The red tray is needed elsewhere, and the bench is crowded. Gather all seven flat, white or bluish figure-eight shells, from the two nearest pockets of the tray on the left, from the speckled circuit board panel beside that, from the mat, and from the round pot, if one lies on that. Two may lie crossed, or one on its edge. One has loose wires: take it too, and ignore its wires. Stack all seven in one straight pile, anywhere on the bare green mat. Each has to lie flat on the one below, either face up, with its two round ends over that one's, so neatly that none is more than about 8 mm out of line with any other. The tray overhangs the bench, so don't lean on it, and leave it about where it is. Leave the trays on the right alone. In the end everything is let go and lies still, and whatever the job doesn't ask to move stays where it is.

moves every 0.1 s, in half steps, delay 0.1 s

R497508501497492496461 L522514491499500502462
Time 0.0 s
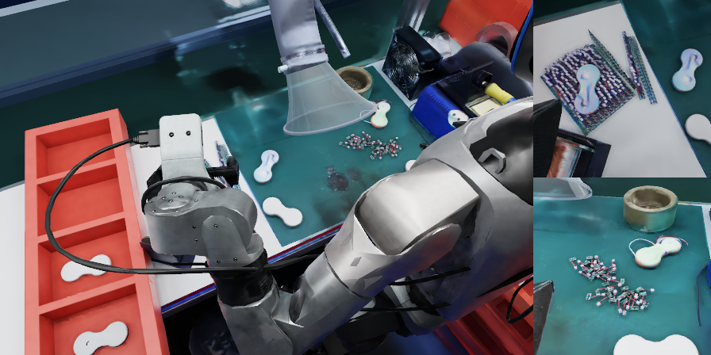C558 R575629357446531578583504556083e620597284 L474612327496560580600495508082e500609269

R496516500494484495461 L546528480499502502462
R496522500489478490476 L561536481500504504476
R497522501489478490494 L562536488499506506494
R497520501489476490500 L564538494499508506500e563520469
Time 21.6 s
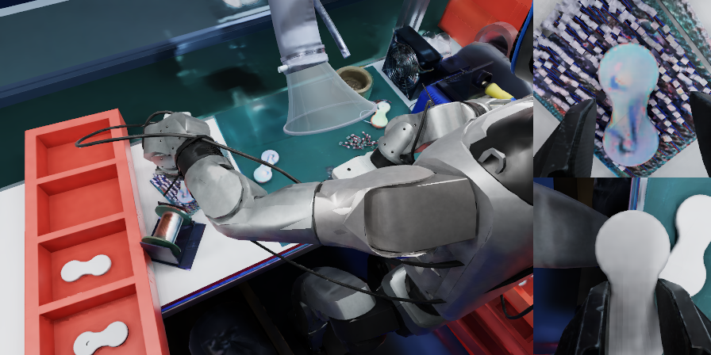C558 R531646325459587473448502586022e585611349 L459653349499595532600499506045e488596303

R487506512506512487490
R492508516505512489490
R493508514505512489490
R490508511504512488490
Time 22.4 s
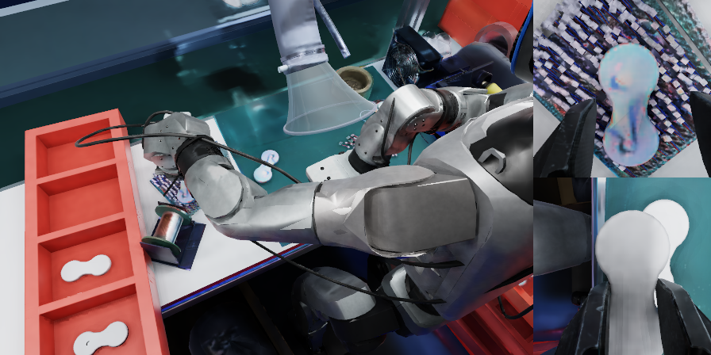C558 R524649330466593485462501593022e575608348 L459653349499595532600499506045e488596303

R470528516496536503490
R469530518503542499490
R481522515504532497490e489510477
R496518518504516496490e498496504 L496512494
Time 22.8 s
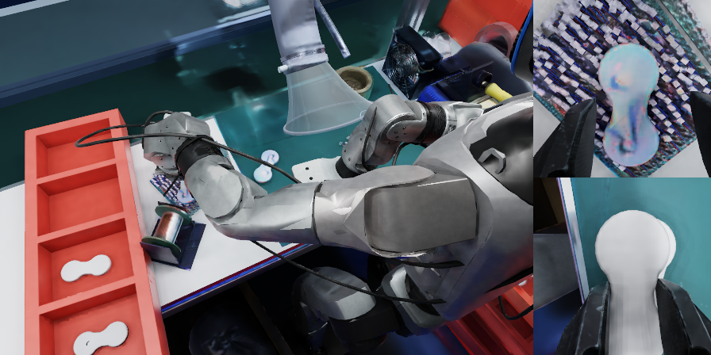C558 R519653331463592493480499598022e573609345 L459653349499595532600499506045e488596303

R504516502 L494520490
R501514494 L494524486
R502512496 L496522487
R502508496 L498520490
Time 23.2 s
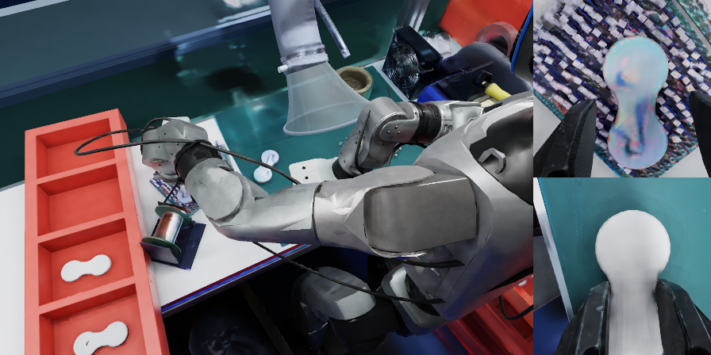C558 R520656332463593494482499598022e573609346 L458656347499595533600499506045e488597303

R501506498 L499518493
R503506499e502492514 L501518494
R502506501e501490516 L500518496
R503504495 L500520496
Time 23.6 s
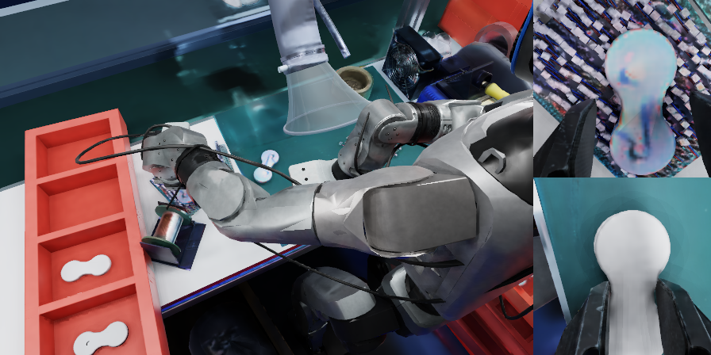C558 R520657333464593494482499598022e573608346 L458658347499595533600499506045e489598304

R501502494 L500514496
L499506497
L502504496
L504504497
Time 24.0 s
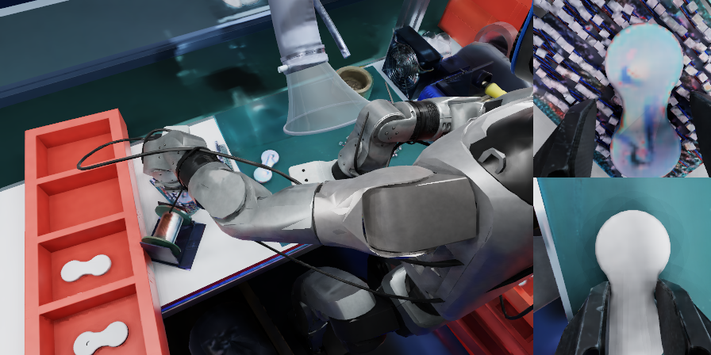C558 R520657332464593493482500598022e573608347 L458659347499595533600499506045e489598304

L504504497
L504504497
L502504496
L502504496
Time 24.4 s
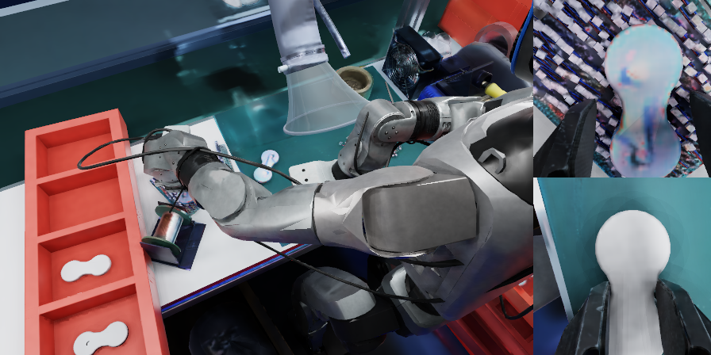C558 R520657332464593493482500598022e573608347 L458659347499594533600499506045e489598304

L502504496
L502504496
L502504496
L502504496
L501504498
L501504498
R500500500499500502523 L502502496498498499460
R500500500499500502523 L503500499498498499460
R499486497500500500518 L503502499498500499469
R500472496 L501502498499500502480
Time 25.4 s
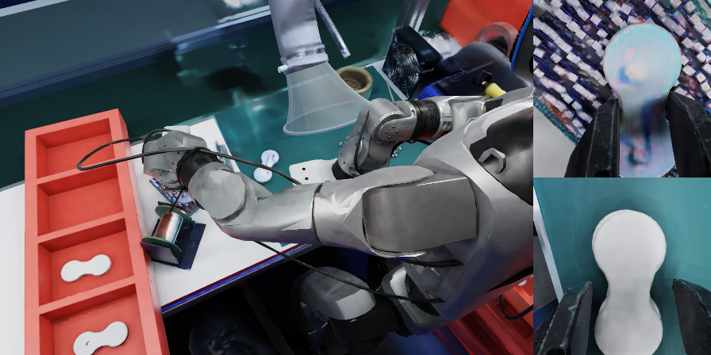C558 R520656332463593493482500598043e574608348 L458659347499594533600499506021e489598304

R523460503499498502500 L500500500499500502480
R542454510498496508500e540500527 L500500500500500500480
R561458513497496510500e562502533
R571468511496496507500
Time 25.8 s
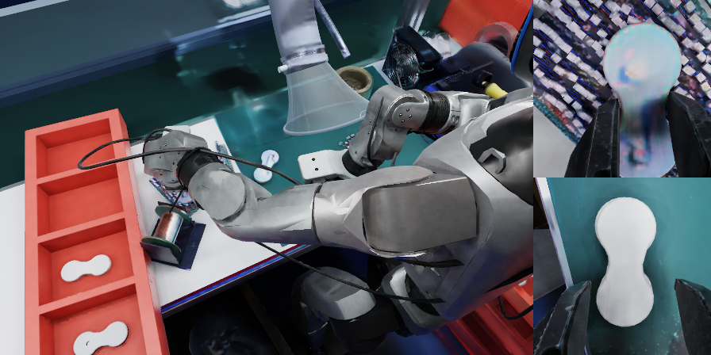C558 R526650336461592494482499598043e579608350 L458659347499594533600499506021e489598304

R567472504496498509500
R569478514498500508500
R571480520498502508500e589474531
R569482523498502508500e594458536
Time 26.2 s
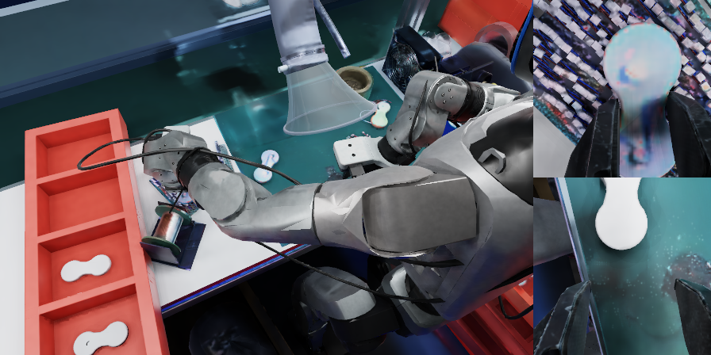C558 R541646340458590495484498599043e596606354 L458659347499594533600499506021e489598304

R565486517493504510500
R558488518492506512500
R550492530497508510500
R539492542498512513500
